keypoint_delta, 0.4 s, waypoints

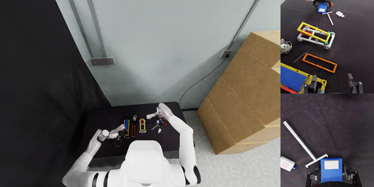R 190 1165 618, 0 100 3, -11 -3 99, 56. L -158 1086 441, 71 64 30, 39 0 -92, 71. Camera 1181, -2 74 67, 100 3 0

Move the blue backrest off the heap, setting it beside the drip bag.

R500500499499501504500501495 L500500500
